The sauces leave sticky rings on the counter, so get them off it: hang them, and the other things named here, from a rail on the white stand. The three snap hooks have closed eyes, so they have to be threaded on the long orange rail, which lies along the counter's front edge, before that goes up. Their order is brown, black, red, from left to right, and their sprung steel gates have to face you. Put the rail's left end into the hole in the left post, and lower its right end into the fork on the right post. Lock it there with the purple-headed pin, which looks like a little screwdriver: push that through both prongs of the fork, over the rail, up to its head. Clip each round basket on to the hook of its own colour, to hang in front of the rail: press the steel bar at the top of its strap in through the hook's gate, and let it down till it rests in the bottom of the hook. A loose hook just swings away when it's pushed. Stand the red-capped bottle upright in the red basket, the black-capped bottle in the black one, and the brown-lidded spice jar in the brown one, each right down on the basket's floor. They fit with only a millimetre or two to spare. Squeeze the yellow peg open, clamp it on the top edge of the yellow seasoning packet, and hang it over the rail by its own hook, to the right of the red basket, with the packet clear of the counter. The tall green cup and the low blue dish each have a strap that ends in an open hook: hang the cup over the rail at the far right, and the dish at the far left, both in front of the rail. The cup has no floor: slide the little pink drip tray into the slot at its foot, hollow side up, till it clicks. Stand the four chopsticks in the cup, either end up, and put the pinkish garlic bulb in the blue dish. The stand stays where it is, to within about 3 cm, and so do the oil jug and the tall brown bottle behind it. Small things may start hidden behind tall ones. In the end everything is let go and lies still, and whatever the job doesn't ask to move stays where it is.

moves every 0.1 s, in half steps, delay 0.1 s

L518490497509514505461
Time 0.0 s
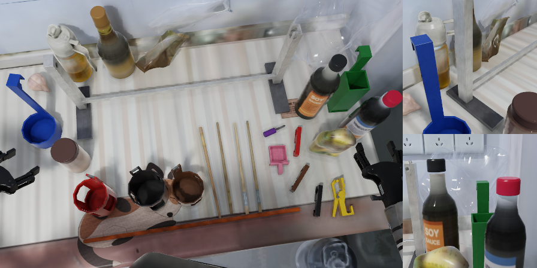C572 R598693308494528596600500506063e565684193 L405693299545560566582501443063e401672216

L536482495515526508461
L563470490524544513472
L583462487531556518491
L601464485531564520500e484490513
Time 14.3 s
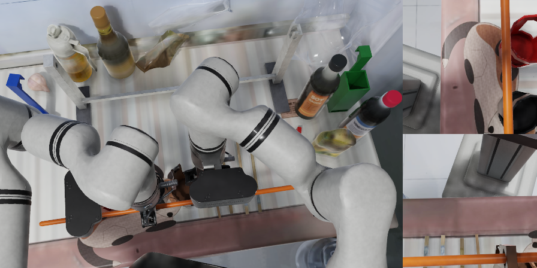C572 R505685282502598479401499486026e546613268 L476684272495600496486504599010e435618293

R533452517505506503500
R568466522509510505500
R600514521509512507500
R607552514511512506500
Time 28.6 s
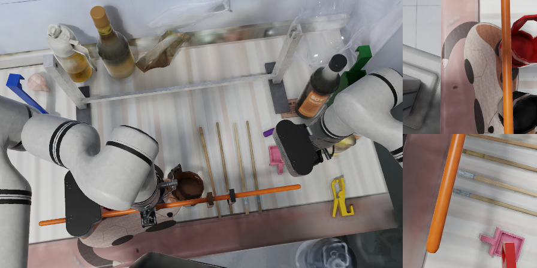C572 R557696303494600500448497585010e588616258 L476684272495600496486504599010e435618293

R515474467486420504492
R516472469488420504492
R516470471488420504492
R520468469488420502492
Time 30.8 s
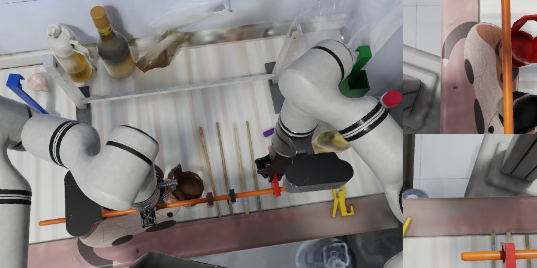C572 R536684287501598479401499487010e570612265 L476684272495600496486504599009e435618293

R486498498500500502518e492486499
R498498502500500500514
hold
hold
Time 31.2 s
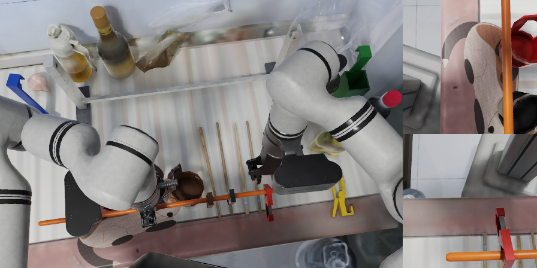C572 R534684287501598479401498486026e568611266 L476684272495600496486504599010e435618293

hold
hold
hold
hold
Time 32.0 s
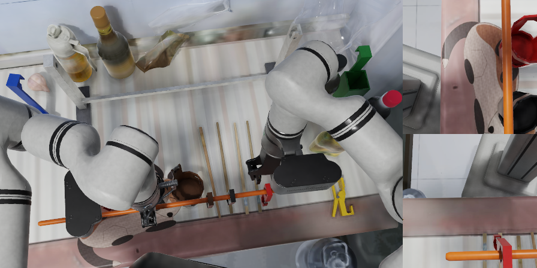C572 R534684287501598479401498486026e568611266 L476684272495600496486504599010e435618293

hold
hold
hold
hold
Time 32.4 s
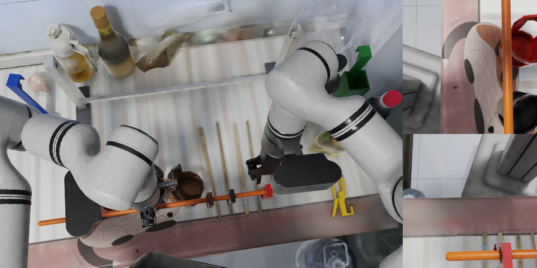C572 R534684287501598479401498486026e568610266 L476684272495600496486504599010e435618293

hold
hold
R501474506
R500450512
R507440517498518510500 Le490478498
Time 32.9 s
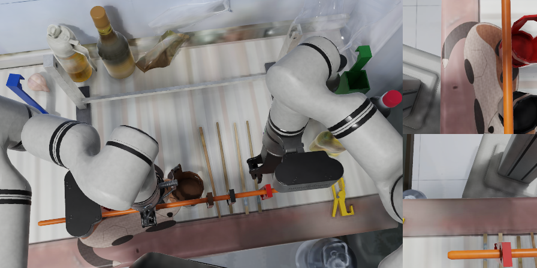C572 R535680288502598478401499486026e568609265 L476684272495600496486504599010e434618293

R515440520495536521500 Le487472496
R527472518494550527500
R528504512491556532500
R534518511489560532500
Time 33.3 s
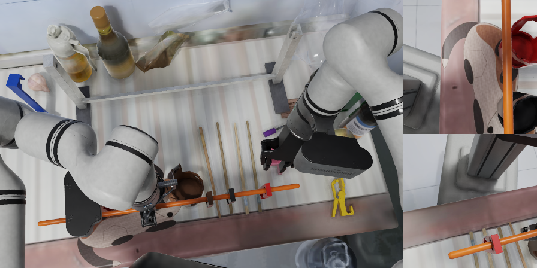C572 R539674291473593477405479523026e577609262 L476684272495600496485503599010e433615293

R532516513487560532500
R532512513485558533500 Le493484497
R531510516484560531500 Le491482497
R531504516482560531500
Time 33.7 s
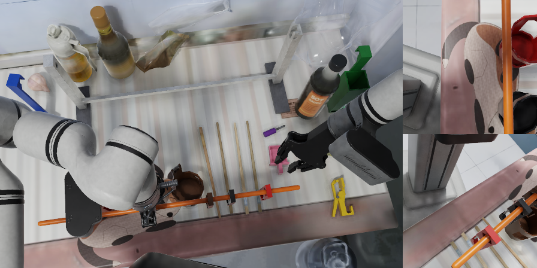C572 R544676293445582484430465562026e592617254 L476684272495600496485504599010e433613292

R531500516483558533500
R531498516483558533500
R531498516483558533500
R532498513482558531500
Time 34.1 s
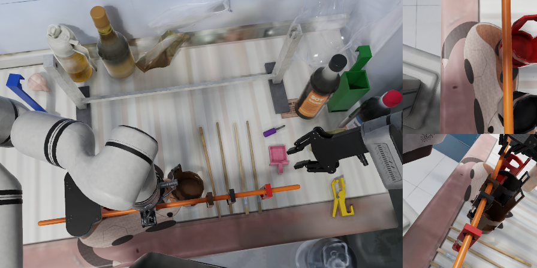C572 R548676296426567499465463586026e602625244 L476684272495600496486504599010e432613292

R534498513482558531500
R534500513485558533500
R534502513483558533500
R534502511482558531500
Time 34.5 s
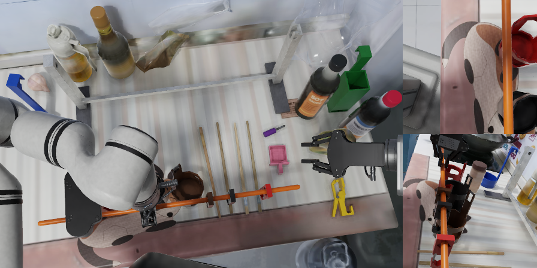C572 R554676299417550524510472595026e611633227 L476684272495600496486504599010e432612292

R534500511482558531500
R536500511482558531500 L504494524506498497491e491486497
R536502511482558529500 L507486545512496496491e485482496
R534500509484556529500 L508480582519494495491
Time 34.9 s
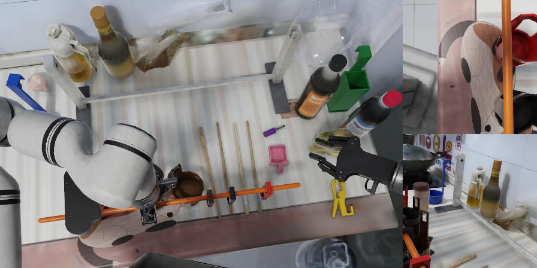C572 R559675301422537551552491585026e614638207 L477683276496600499485500599010e431611292

R533502507486554526500 L509478602526494496491
R527502506489542520500 L506478618530494499491
R521502503492530513500 L504480621531498503491
R512500502495516507500e492508473 L505480625529498506491
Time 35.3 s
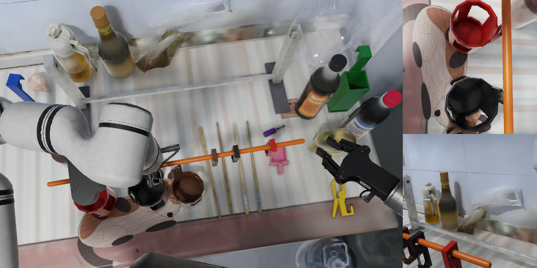C572 R563675302435531570575508566026e613639193 L478679299497598519483481597010e431608291

R508500501498506502500e494508489 L506480622528498508491
L512478620527498506491
L520474616525500502491
L520470618526500498491
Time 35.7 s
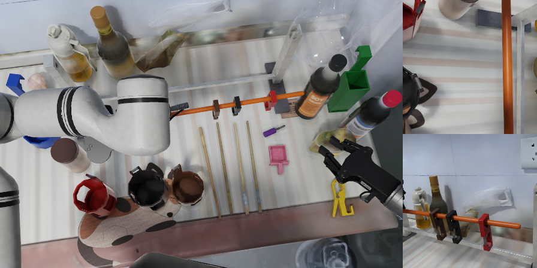C572 R564675303437531571576509564026e612640191 L480674324493593537484463591010e434606291

L520470616529502494491
L513474611532502495491
L502480609530500497491e499522504
L494486584521498503491e511520504
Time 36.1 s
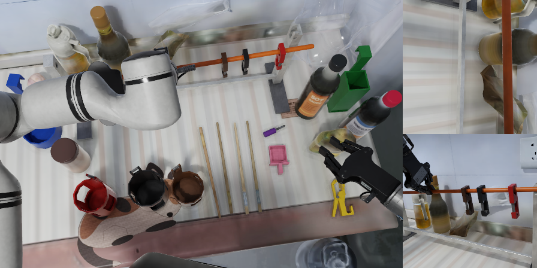C572 R564675302437531571576509564026e612640191 L483668347496583556485444581010e436607291

L492494556513494508491
L498496527507496505491
L503498508
hold
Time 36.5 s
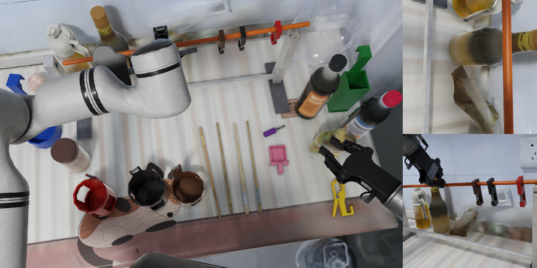C572 R564675303437531571576509564026e612640191 L482668354493579560485439578010e438609292

hold
hold
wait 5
L496500499
L492500499
